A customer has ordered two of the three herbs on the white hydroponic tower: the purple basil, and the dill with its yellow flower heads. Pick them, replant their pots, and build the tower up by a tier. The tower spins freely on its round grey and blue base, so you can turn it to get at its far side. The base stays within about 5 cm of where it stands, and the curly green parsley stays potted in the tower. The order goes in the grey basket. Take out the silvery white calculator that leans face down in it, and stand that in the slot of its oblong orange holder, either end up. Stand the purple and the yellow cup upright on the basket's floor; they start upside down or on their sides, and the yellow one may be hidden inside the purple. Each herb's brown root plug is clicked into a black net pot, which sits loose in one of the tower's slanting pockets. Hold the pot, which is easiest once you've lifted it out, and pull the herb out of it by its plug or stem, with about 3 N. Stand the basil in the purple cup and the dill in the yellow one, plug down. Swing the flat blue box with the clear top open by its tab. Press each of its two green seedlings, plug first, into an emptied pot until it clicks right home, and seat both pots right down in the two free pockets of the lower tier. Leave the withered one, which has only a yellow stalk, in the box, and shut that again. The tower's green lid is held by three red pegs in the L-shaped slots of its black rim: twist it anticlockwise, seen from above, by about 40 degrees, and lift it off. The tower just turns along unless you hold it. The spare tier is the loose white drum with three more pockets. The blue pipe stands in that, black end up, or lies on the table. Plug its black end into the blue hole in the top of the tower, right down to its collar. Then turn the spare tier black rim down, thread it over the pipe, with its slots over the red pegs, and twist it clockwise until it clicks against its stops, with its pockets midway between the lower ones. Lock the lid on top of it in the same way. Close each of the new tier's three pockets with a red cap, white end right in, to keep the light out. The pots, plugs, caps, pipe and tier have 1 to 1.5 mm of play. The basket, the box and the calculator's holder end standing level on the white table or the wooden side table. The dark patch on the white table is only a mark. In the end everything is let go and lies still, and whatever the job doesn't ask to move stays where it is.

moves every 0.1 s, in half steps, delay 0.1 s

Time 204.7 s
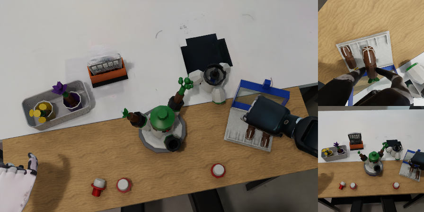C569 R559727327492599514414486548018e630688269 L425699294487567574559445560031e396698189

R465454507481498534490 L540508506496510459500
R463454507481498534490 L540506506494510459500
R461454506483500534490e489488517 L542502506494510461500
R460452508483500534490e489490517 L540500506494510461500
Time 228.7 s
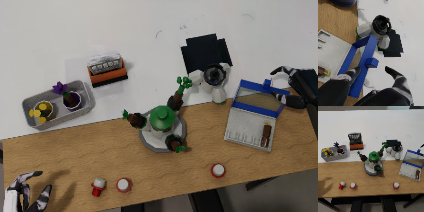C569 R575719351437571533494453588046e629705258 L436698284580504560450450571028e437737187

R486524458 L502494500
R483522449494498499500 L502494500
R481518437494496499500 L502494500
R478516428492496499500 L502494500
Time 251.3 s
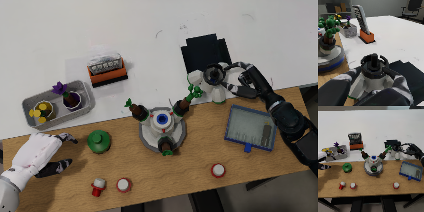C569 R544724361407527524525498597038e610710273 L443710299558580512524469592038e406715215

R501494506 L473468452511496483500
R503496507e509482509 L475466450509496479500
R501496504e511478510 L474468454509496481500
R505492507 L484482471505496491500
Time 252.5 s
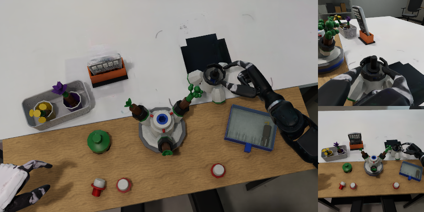C569 R544724361407528524525498597038e612705276 L436700285574564522512455589038e407717198

R501494504 L498486488505500495500
R499494504 L499490492
R499494504e503486507 L501492494
R499494504e503486507 L503492496
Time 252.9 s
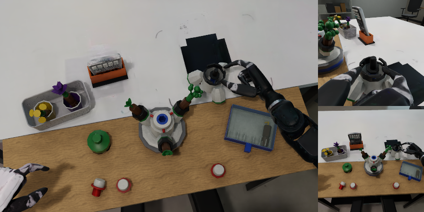C569 R544725361407527524525499597038e613705276 L435699284575562523510454588038e407718197

R503492507 L502492498
R503490508 L502494498
R501494506 L502494498
R501494504 L504492499
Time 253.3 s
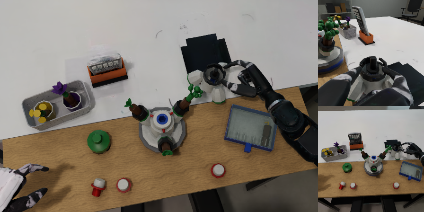C569 R544724361407527524525498597038e613704276 L435699284575562523511454588038e407718197

R501494504 L504492499
R501494504 L502494498
R499494504 L502494498
R499494504 L502494498
R500496502 L502492498
L502492498
L502494498
L502494498
L502494498
L502496500
L502496500
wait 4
R485504506
R468508511
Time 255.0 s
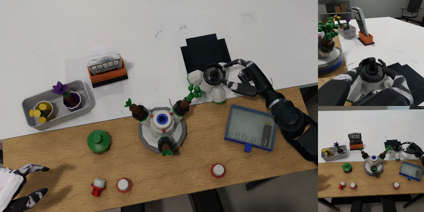C569 R544723362407527525525498597038e612704277 L436699283575562523511454588038e407718197

R462510513
R459508506
R473506502
R486504500
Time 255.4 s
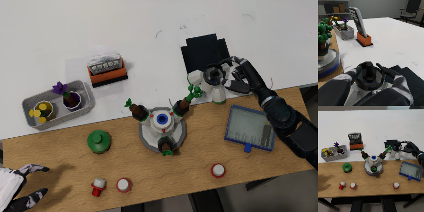C569 R539724364407526525525498597038e608704279 L436699283575562523511454588038e407718197

R494504499500500498465
R498504500500500498465
R496504497500500500491
R496504497500500500491
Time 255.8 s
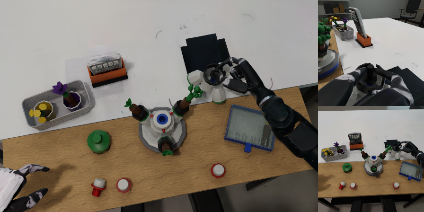C569 R539724364407527526526497597013e608704279 L436699283575562523511454588038e407718197

R496506497500500500491e501494504
R496488497e507482507
R496468497
R498444500
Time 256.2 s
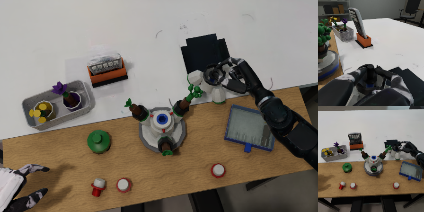C569 R538722363407527526526499596013e609701280 L436699283575562523511454588038e407718197

R498426500
R500416502
R500414502e521436519
R500412502e521428519
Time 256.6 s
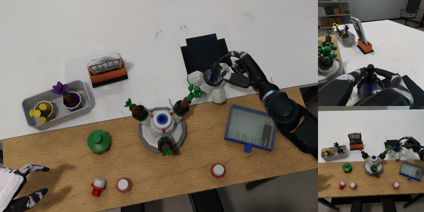C569 R538711363407527525527500596013e611695282 L436699283575562523511454588038e407718197

R501404504507498497491
R503428507506498499491
R502466502
R500494500
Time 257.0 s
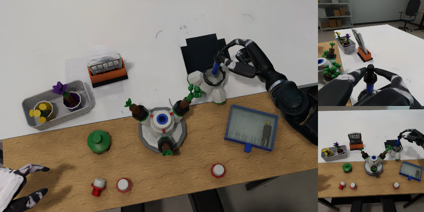C569 R538698364407526526526497596013e614687284 L436699283575562523511454588038e407718197

hold
R498504498
R498502498
R496502497
hold
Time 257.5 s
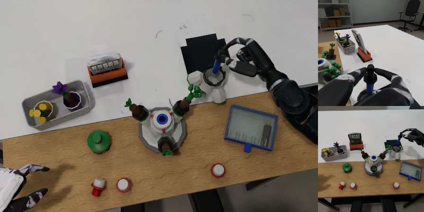C569 R538699364407527525525497597013e615686284 L436698284576561523510454588038e407717200

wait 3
R496480487506494503491 L524490516491504493496
R496458475509488505491 L548478529484508487500
R498444469511486508491 L563470540482512485500
R507462483507492505491e523464495 L541476526491510493500
R505460481509490507491e523460493 L542480528491510493500
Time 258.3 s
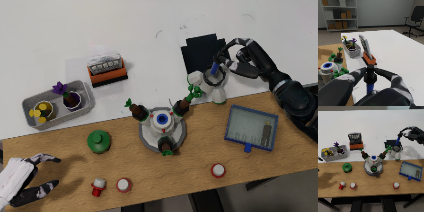C569 R537692359404521518517495598013e617683283 L445694289582556513511462592038e405715208

R504446472515486508491 L552482534486510488500e486474557
R503426468519484511491 L565478540482514485500e486470569
R501440464515482510491 L562480544482514487500
R500448462514482512491 L562478546482512485500
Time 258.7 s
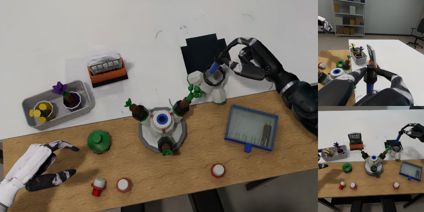C569 R536682353401514509507488599013e621679282 L455692295588548501515471595038e403710217

R502452462516482513491 L560482545482512487500e460416553
R502464460515482510491 L554492542481512493500
R502472460515480510491 L558490545481512489500
R500474460515482510491 L558490543484510487500e502454571
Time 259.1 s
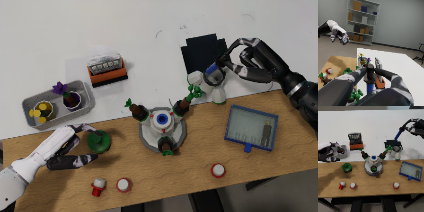C569 R535672345400505496495477597013e623679280 L468689302592536487520482596038e400700228

R502482462512482512491 L560492545484510487500
R500488460512480512491 L564494546484512487500
R499492464512482512491 L566494544482514485500e531486575
R499498465512484512491 L568500544482514485500
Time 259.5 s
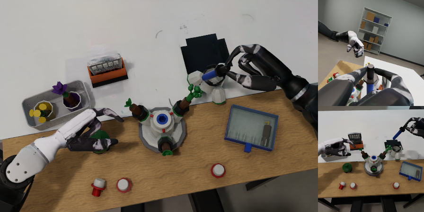C569 R534668337402498483484467593013e624682278 L479688310594524477526492596038e403696241

R498502461512482512491e489554490 L568500546482512485500
R495506463512480512491e483564491 L569502542482512483500
R495522463508480513491 L571506539482514485500e545490565
R492534460508480511491 L571510541480514483500e547486564
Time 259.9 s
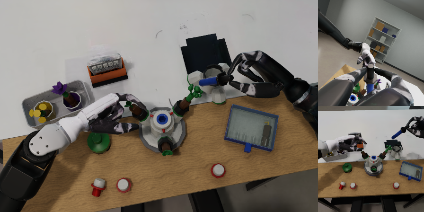C569 R534667328406492467474454585013e621691277 L492689319594507466534502594038e413696254

R493526463510482512491e471566490 L565510540484512487500
R495526465512482514491e463576489 L560510535486510488500
R493536467508482515491 L557510527488510488500
R491544468504482511491 L550510519487510490500e535484537
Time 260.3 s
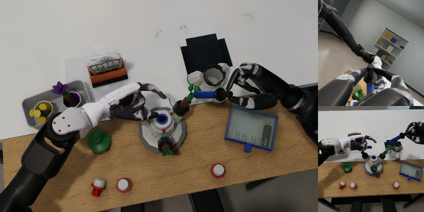C569 R533670321412489453467444576013e616700276 L502691325592495461540508591038e420695263

R493530477503488508491 L538508514491508495500e520474529
R497516492501496506491 L529506508496504501500
R496512497 L526500504
R500506500e477534491 L525502498498502498500
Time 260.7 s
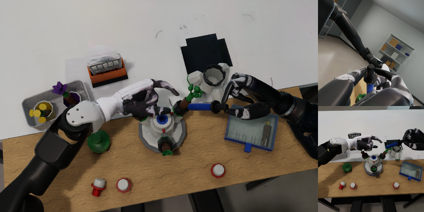C569 R532673319414487450465442574013e612707275 L507691327591493459542509590038e424693266

Re473538488 L523504497e502480512
R498506500 L521506497496502499500e500474512
R494512497 L516508498
R498506498 L512502500500502502500
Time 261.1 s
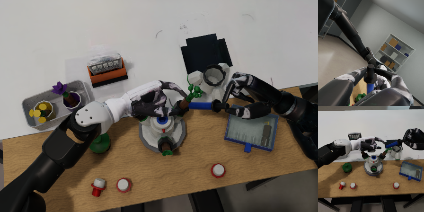C569 R532672319414487450466442574013e609711274 L511692326590491458543511590038e425692268

R500506500e475530490 L512500500
R500504500e475530490 L510502498e501486506
R496504497 L507502497e499486506
R495510495
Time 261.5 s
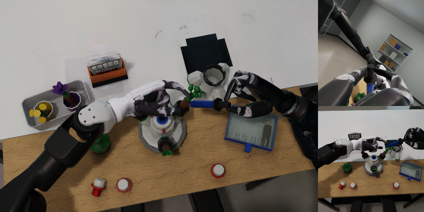C569 R533672319414487451466442574013e607713273 L513692325590490457544511589038e425690269

R498506498 L497500504
R498504498
R498504498
R498504498
